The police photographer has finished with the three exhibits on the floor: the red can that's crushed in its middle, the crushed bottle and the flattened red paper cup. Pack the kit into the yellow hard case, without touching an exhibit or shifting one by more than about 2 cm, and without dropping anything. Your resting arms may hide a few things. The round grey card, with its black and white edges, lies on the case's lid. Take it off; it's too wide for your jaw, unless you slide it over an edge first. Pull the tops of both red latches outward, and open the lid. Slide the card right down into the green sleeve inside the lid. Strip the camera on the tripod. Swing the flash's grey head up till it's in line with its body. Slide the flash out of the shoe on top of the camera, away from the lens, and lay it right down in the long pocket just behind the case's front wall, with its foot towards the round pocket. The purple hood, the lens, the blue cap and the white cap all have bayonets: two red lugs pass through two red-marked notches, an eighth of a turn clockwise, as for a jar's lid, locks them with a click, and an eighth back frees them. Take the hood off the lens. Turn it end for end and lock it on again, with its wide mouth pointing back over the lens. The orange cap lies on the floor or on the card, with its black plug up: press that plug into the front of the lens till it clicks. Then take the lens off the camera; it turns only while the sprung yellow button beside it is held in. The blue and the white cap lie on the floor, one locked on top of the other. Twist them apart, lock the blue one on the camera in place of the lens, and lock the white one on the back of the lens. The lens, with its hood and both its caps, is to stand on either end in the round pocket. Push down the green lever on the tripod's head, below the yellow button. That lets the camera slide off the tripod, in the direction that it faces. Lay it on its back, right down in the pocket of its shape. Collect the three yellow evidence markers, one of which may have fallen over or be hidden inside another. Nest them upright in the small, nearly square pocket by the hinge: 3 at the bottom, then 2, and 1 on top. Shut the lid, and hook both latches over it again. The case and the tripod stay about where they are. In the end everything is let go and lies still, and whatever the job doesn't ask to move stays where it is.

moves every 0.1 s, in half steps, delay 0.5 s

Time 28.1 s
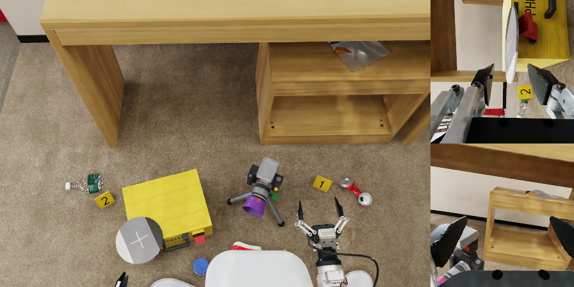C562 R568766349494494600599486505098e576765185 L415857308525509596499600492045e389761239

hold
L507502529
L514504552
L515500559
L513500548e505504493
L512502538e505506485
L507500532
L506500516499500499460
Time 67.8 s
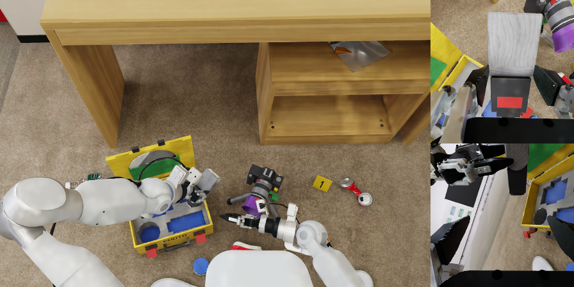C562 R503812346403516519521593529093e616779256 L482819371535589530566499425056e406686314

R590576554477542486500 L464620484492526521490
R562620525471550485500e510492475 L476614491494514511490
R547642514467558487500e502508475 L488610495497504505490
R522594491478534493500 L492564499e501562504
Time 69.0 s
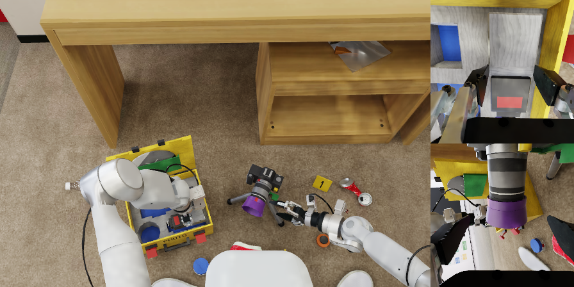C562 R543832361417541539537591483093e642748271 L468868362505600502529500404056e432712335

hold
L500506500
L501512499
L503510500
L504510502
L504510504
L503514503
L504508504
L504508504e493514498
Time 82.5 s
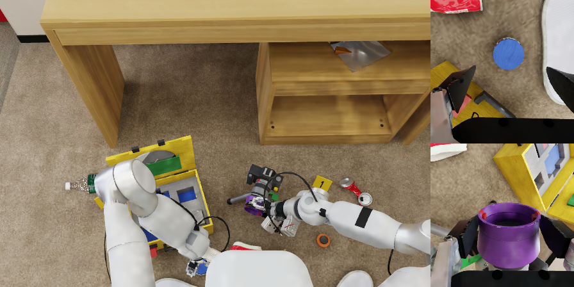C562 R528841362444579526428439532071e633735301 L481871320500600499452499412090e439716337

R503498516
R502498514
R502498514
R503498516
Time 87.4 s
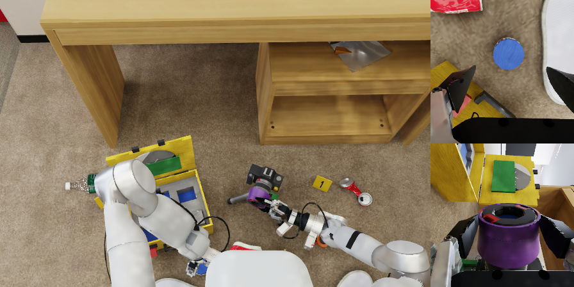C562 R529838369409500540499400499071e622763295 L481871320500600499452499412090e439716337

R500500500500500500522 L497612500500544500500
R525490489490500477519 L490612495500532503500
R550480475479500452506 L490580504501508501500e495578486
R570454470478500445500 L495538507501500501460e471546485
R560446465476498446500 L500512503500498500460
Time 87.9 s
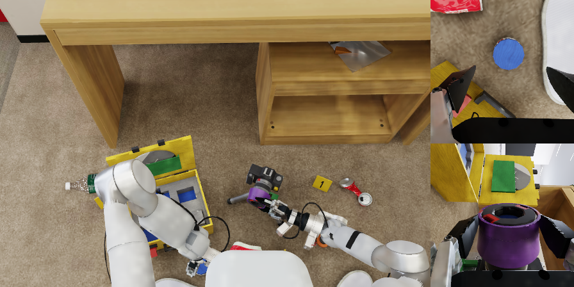C562 R529838369409500541500400499072e624760294 L481874321501600500447500415090e441719337

R527460473485496471500 L508500506501500499460
R502472490498498494500 L501500501500500500476
R495498491 L500474500500500500479
R499504493 L501446501500500500479
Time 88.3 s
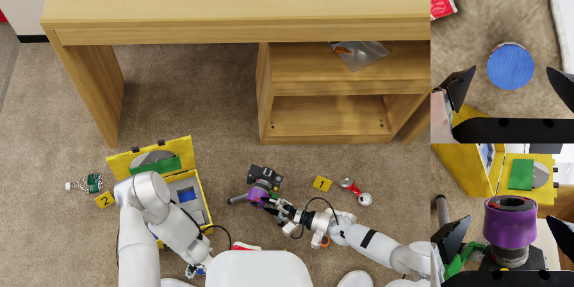C562 R538837367414531540472405512091e634748290 L479891319499600499436499424081e446731337

R499504493 L501456501500500500479
R500506494 L503484497e486490499
R500504494 L500498494e487504498
L502500496
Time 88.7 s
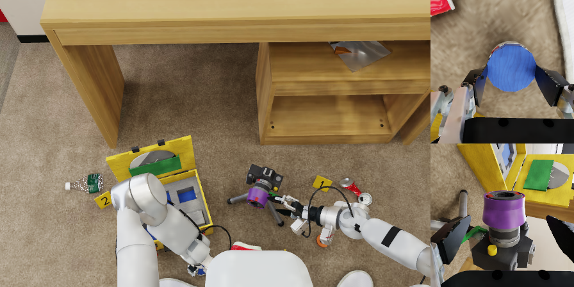C562 R542832364418543537460410517091e642736285 L480888320499600499436499424060e443731336

L503498497
L502500496
hold
hold
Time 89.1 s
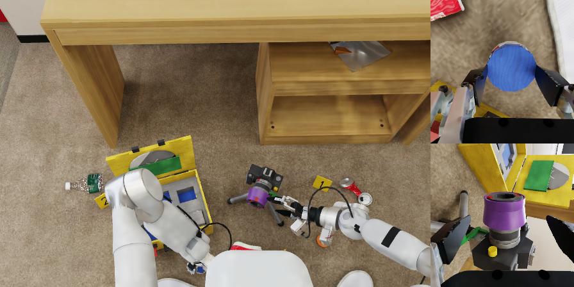C562 R542832364418544537460410517091e642736285 L480884320499600500436499424060e442728337

hold
R486442478513492526492 L518450505500510484490
R472384456524484554492 L536400511499522469490
R470370466522482564494 L545376533501530456490
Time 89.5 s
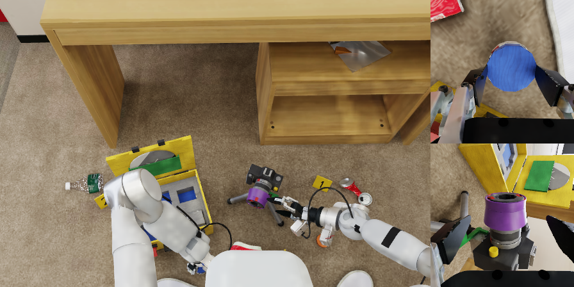C562 R542832363418544537460410517091e642736284 L480884320499600499436499424060e439724336

R465370488520482565500 L550382533502536448490e418408471
R474424504513490539500e481538514 L546388542506538447490e413430462
R491484505504498510500e493520501 L542392551510534445490
R501502504 L545394559516532446490
R501500504 L537400569517530447490
R501498504 L538402570520530445490
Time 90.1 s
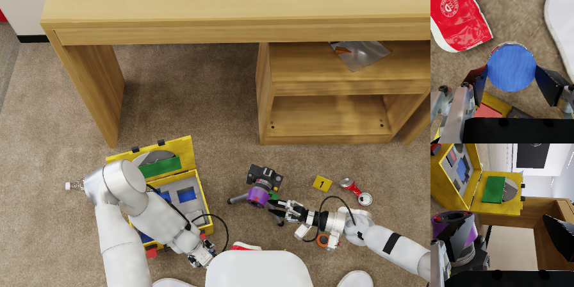C562 R534804356404496528504400498084e641739284 L491860325534594495422525442060e428709333

R501498504 L536404577525526443490
L536408575526522445490
L539410575528520444490
L541412576530518444490
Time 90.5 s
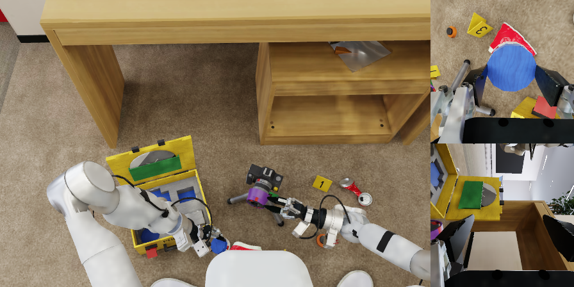C562 R533803357404493528506400497084e640742285 L502838334567574490428560466060e415704327

L538416576530514444490
L541418576532510442490
L542422575533508441490
L523458547521504466490e540544518
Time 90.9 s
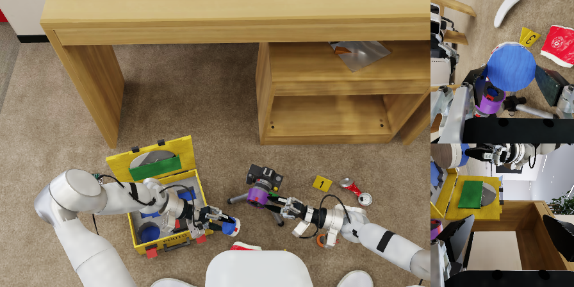C562 R533803357404493528506400497084e640742285 L510818347589543487456589491060e411711325

L506492522506500492490e519510510
L495502507
L498498504
L498498504
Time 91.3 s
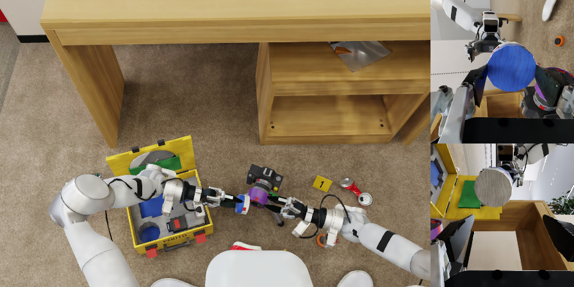C562 R533803357404494528506400497084e640742285 L518803358598510485492599512060e414721326

hold
hold
hold
hold
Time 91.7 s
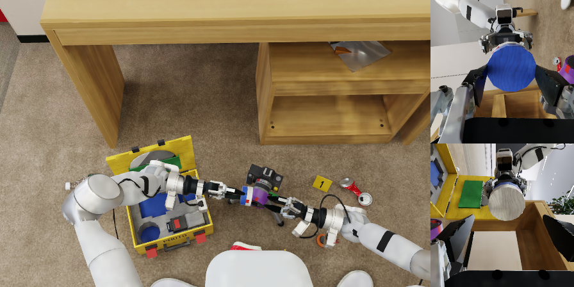C562 R533803357404494528506400497084e639743285 L519802361599507485495599515060e418725328

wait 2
R478500506507500499500
R462500512514500498500
R457496512514500498500
R467498508510500499500
R477498504508500501500
R479498503
R484500503
R484500503
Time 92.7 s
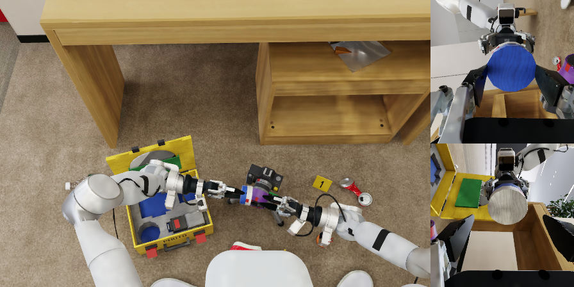C562 R528803359404493528504401490084e638744287 L519802361599507485495599515060e418725328

R484498503
R483498502
R483496502
R490498501
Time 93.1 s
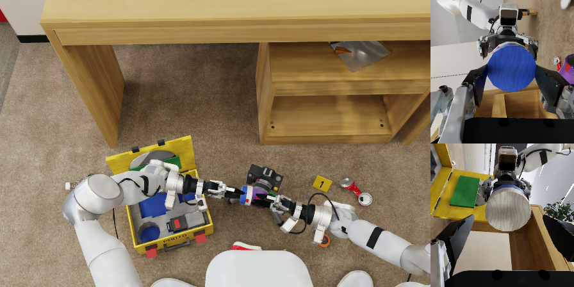C562 R524803361404492528504401486084e636746289 L519802361599507485495599515060e418725328

R497498500503500500460
R499498499503500500460
R499498499500500500464
R500500500500500500478
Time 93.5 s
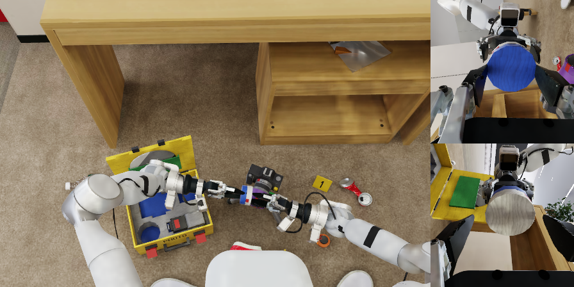C562 R521803361404492528504401486084e635747290 L519802361599507485495599515060e418725328

R500500500500500500478
R501500499500500500478
R500500500
hold
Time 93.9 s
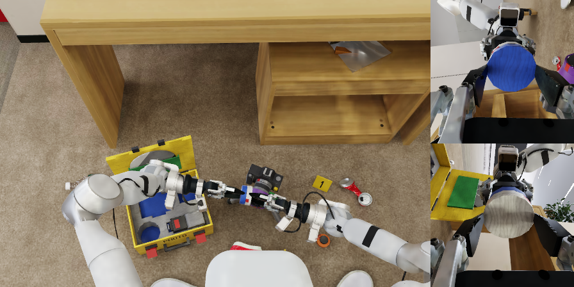C562 R521802361404492528505401486062e635747290 L518802361599507485495599515060e418725328

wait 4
R500500500514502498490
R500500500530502495490
R499500499536502495490
R499502499534502496490
R499502499534502496490
R499502501534502494490
R499502501534502494490
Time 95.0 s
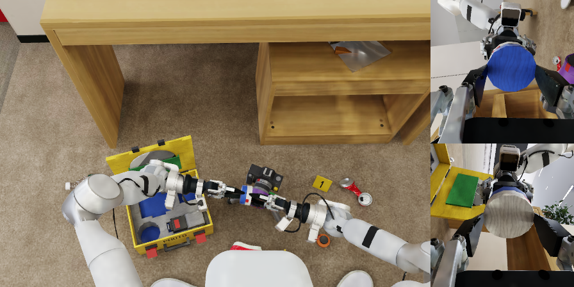C562 R521802361404490527502404472062e634748290 L519802361599507485496599514060e418725328

R499500501534502496490
R499502499534502496490
R499502499533504495490e495518494
R499500501526502496490e496514493
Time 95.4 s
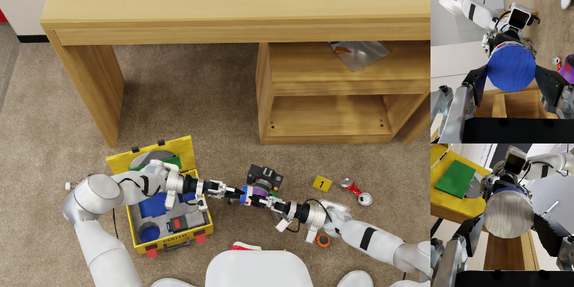C562 R521802361404487526498413451062e633750291 L519802361599507485496599514060e418725328

R499500501520502498490
R499500501517502498490
R499502499514502498490
R499500499514500498490
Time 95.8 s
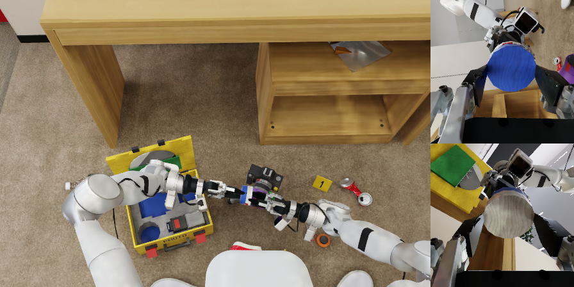C562 R521802361404485524494428431062e632751291 L519802361599507485496599514060e418725328

R497500500517500498490
R497500500510500499490
R500500500500500500490
R500500500500500500490
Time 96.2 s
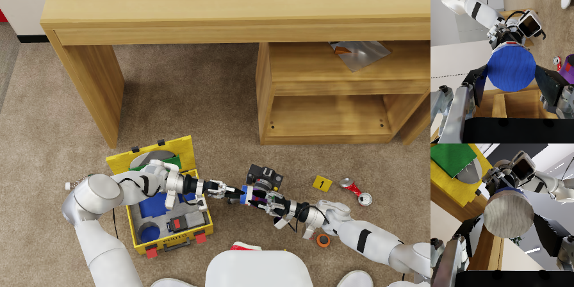C562 R521802361404483523492439421062e632753290 L519802361599507485496599514060e418725328

hold
hold
R500500500499500501490
R500500500496500501490
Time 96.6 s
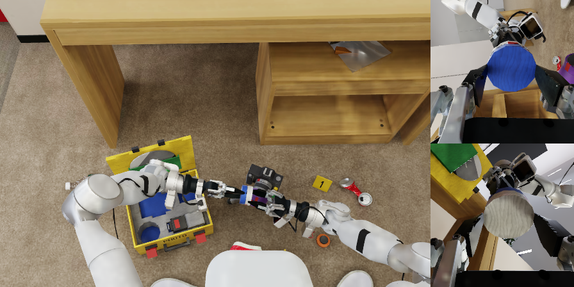C562 R521802361404483522492443418062e631754291 L518802361599507485495599515060e418725328

R506500500
R511502498
R511502498
R513502499
R516502500
R513502499
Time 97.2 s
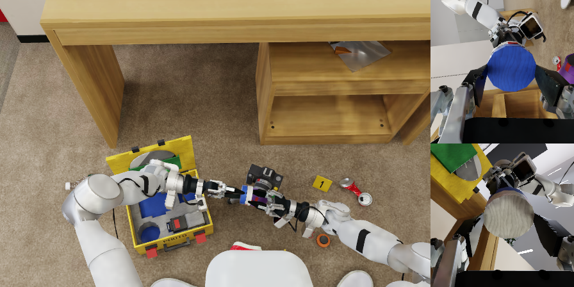C562 R521802361404482522492442419062e631754291 L519802361599507485495599515060e418725328

R507502499
hold
hold
hold
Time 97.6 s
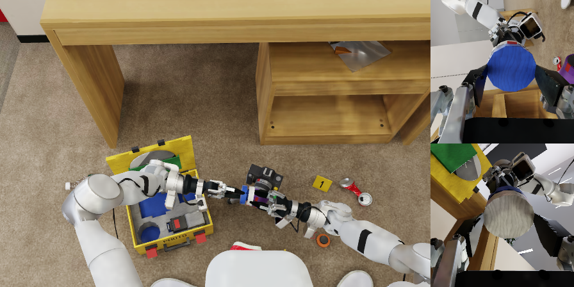C562 R523802361404482522492442419062e632753290 L519802361599507485496599514060e418725328

R526484509
R550464520
R557440540
R548426551
R525448534
R509478513
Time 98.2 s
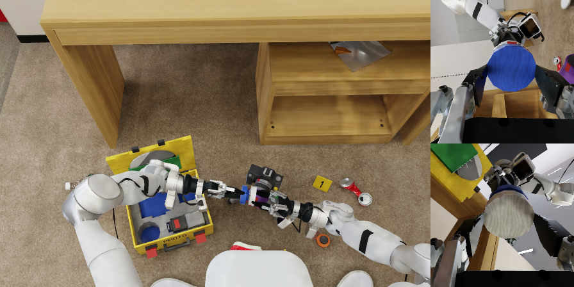C562 R526801361404482522493441420062e633751289 L519802361599507485496599514060e418725328

hold
hold
hold
hold
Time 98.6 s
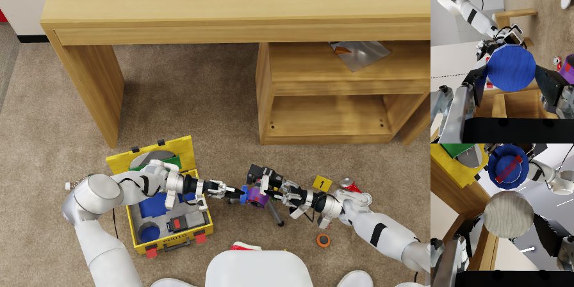C562 R534790369404482523491441419062e636746288 L519802361599507485496599514060e417724328

hold
R525552483500496470490 L476544473494494527490
R552606468501490443490 L451586445485488553490
R574624469503490434490 L435596421481488563490
R571622472503490434490 L442592413482490561490
R567620467503490434490 L443590417486490560490
R566618466503490434490e516474478 L441594418488490562490e506440500
R565618464503490434490e510486484 L441596418492490563490e525454513
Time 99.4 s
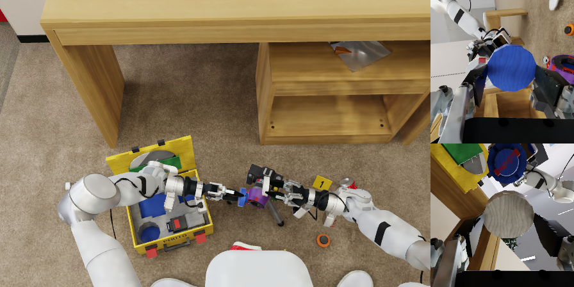C562 R540805363402508517481445419062e639741287 L511815356595531491470595508060e413717325

R562614467504490435490 L444598419493492565490
R559616464503488436490 L447602419495490563490
R558618462503488436490 L449606425497490564490
R556620461501488435490 L452612425497488564490
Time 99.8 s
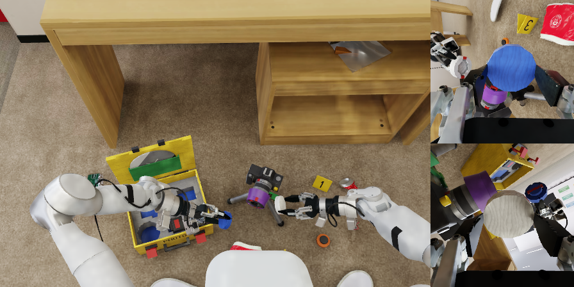C562 R553829357414549511465458416062e642734285 L500833344576565494435576497060e409707323

R552620459501486435490 L458614428499488562490
R540616464500488446490 L475612445500490548490e583606531
R529616466500490457490e456564541 L484612461501492537490e566618514
R519614476499494474490 L491604484502494520490
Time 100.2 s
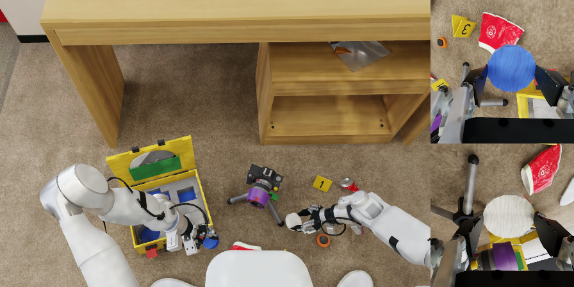C562 R569854351447584508456480413062e642734285 L487854332538593499408538489060e420706329

R502608487498498491490 L504592496
R502582496 L498568507
R506558498 L498548504
R501530499 L499524501
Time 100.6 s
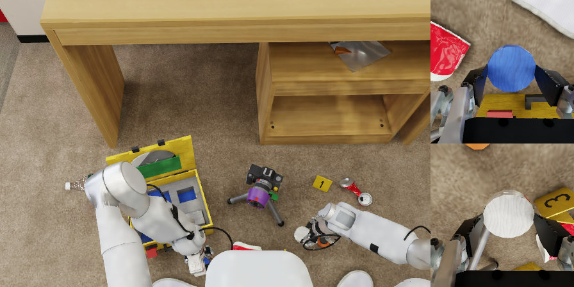C562 R580877345484598507458499409062e636741292 L479877321501600500402501481060e435721335

R500512500 L499510499
hold
hold
hold
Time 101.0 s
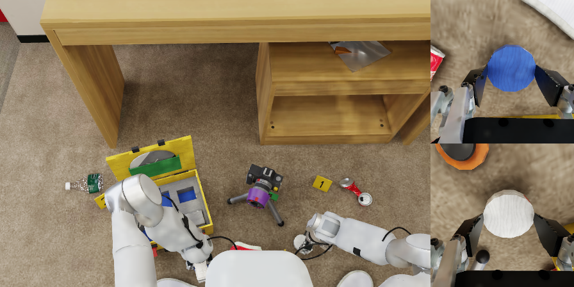C562 R580894343488599505459500409062e630750296 L480892320499600501402499480060e441735335

hold
hold
hold
R500500500500500500521 L501500499500500500523
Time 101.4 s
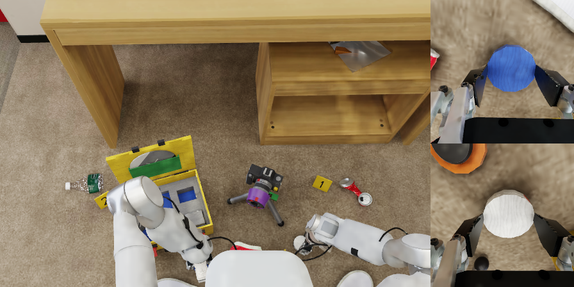C562 R580895343488599505459500409062e629752297 L480892320499600501402499480060e441736335

R500500500500500500521 L500500500500500500523
R500500500500500500518 L500500500500500500520
R500500500500500500505 L500500500500500500507
hold
hold
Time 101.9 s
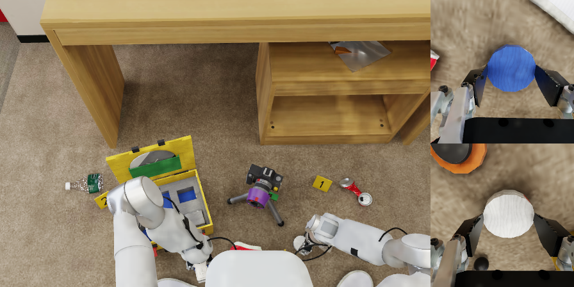C562 R580895343488599505459500409070e629752297 L480892320499600501402499480069e441736334

hold
hold
R504456499 L500474500
R507412496 L500450500
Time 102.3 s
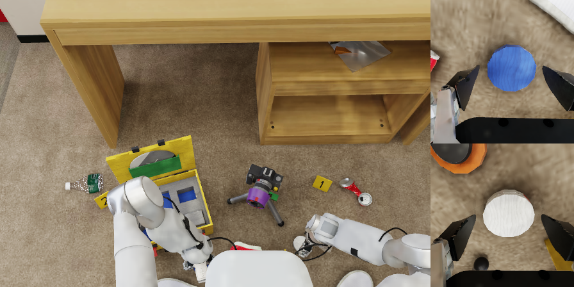C562 R580895343488599505459500409081e629751296 L480892320499600501402499480082e441735335

R543406510499504496500 L500424503
R572426521495506491500 L501414499
R607450531494512484500 L503444497
R622464536493516480500 L503480497e483490496
R584482522495510486500 Le486504496
R533492513500504494500
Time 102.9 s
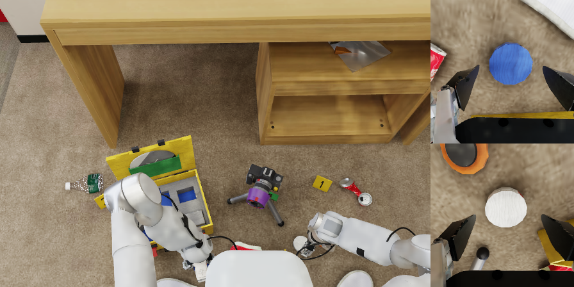C562 R583883342489599504458499409081e633745295 L480884320499600501402499480082e439730335

hold
Re500492506
Re500492506
hold
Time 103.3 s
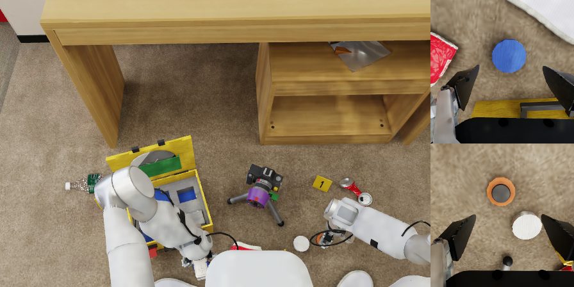C562 R602876348500600500451500413081e637738294 L480878320499600501402499480082e437724336

hold
hold
hold
hold
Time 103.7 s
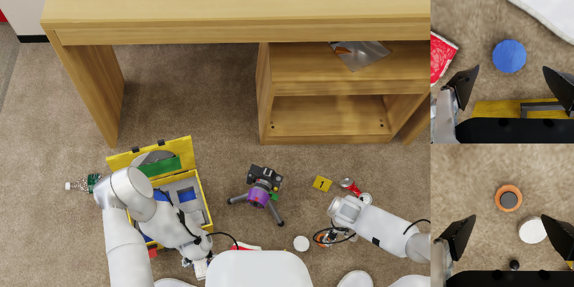C562 R603876347500600500451500413081e637737294 L480877320499600501402499480082e436724336

hold
hold
R501556499500486500500
R502612496500474500500
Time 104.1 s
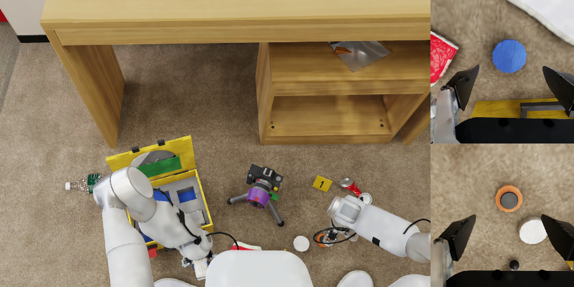C562 R603876348500600500451500413081e637737294 L480877320499600501402499480082e436724336

R507614483497484497500
R511584485
R510540496499500499460
R506516498499500499460
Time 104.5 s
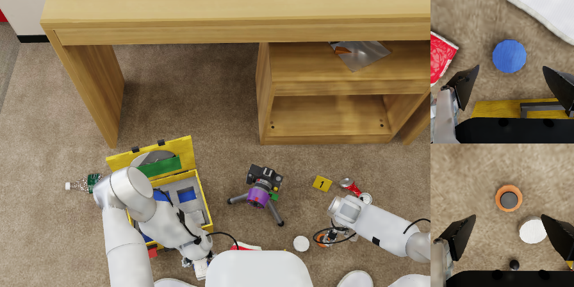C562 R602878349499600502454501411081e635739296 L480877320499600501402499480082e436724336

R506502500500500500460
R504502499500500500477
R504502499500500500478
R504502499499500499478
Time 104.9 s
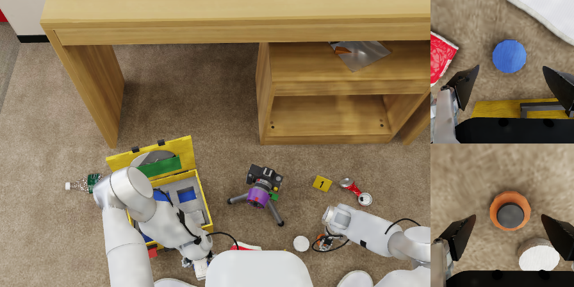C562 R602896347500600500461500408072e629747300 L480877320499600501402499480082e436724336

R504502499499500499478
R504502499
R504502499
R504474499
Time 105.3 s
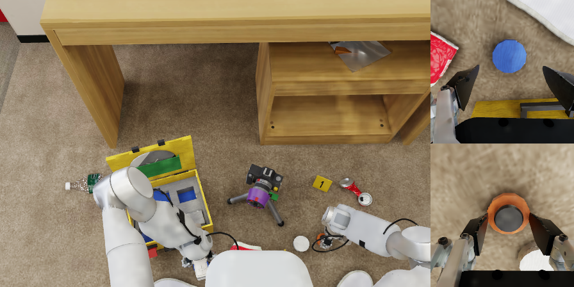C562 R602896347500600500462500408051e628748300 L480877320499600501402499480082e436724336

R503448497
R503458500
R501482501
hold
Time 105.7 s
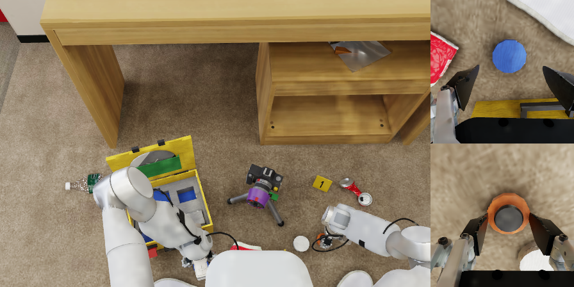C562 R602896347500600500462500408051e629747300 L480877320499600501402499480082e436724336

hold
R504500499
R504500499
hold
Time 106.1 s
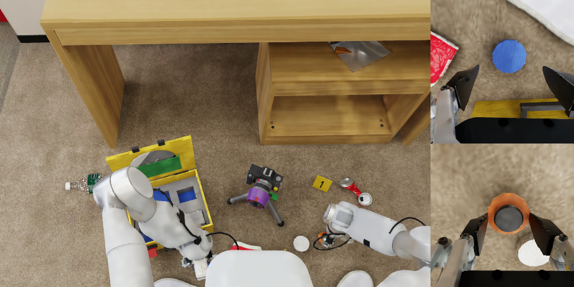C562 R602889347500600500462500408051e631744299 L480877320499600501402499480082e436724336

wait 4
R468460497498514515490 L522462513488480487492
R435418493495528531490 L545424527475458472492
R404400500495540542490 L559400555477448465494
R385406500491546548490 L560402553477448465500
R378414495487548549490 L558402548474448464500
R383416491486548547490 L555404550475448466500
